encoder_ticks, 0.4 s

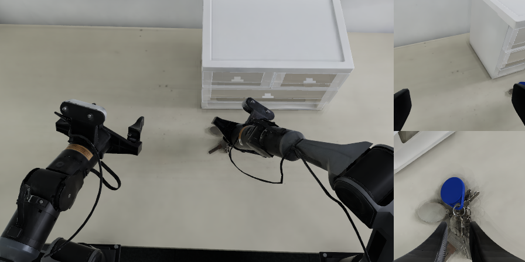R joints 41 112 -59 -21 14 87, 335 -31 34, 40 23 -89, -38 -84 -39, 20. L joints -14 45 -34 -3 23 5, 266 225 273, 84 -23 -49, -26 -96 0, 98. Camera -49 46 897, 42 2 -91, 4 -100 -1
2518,3322,1377,1808,2212,3039,20,1885,2564,1661,2012,2306,2102,98

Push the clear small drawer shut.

2545,3176,1386,1897,2353,2967,95,1885,2564,1661,2012,2306,2102,98
